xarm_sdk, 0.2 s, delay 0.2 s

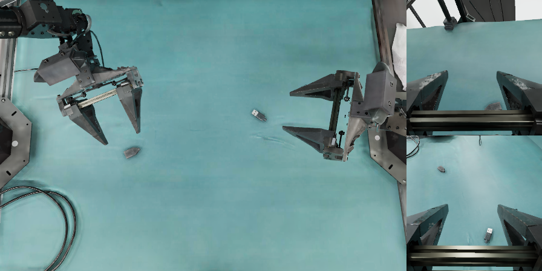R 22 -170 171, 23 91 -33, 96 -27 -6, 62. L -4 151 147, -87 -35 -35, -26 93 -27, 62. Camera -154 4 794, 21 -1 -98, -2 -100 1
right.set_servo_cartesian([21.8, -170.2, 171.2, -169.3, -70.2, 64.5])
right.set_gripper_position(850)
left.set_servo_cartesian([-4.5, 151.2, 147.0, -141.8, -63.8, 160.5])
left.set_gripper_position(850)

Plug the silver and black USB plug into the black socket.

right.set_servo_cartesian([27.0, -169.1, 134.2, -172.1, -65.0, 63.2])
left.set_servo_cartesian([-5.5, 139.8, 119.7, -149.0, -56.9, 148.7])
